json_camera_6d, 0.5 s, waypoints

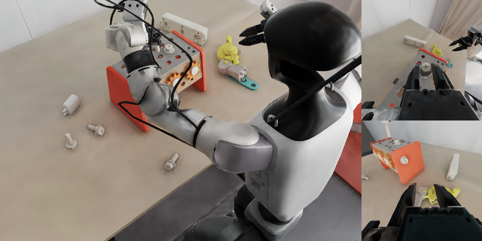R 189 -249 1032, -91 20 36, 11 -73 68, 38. L -67 -228 890, 38 -31 87, 92 16 -35, 23. Camera 780, 0 -62 -78
{"right": {"position": [0.189, -0.249, 1.032], "rotation": [-0.393, -0.659, -0.641, 0.106, -0.725, 0.680], "gripper": 0.038}, "left": {"position": [-0.067, -0.228, 0.890], "rotation": [0.031, -0.939, -0.344, 0.922, 0.159, -0.352], "gripper": 0.023}}

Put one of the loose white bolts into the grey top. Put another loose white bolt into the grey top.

{"right": {"position": [0.190, -0.250, 1.033], "rotation": [-0.394, -0.663, -0.637, 0.114, -0.723, 0.682], "gripper": 0.039}, "left": {"position": [-0.060, -0.227, 0.898], "rotation": [0.045, -0.933, -0.358, 0.915, 0.182, -0.359], "gripper": 0.005}}
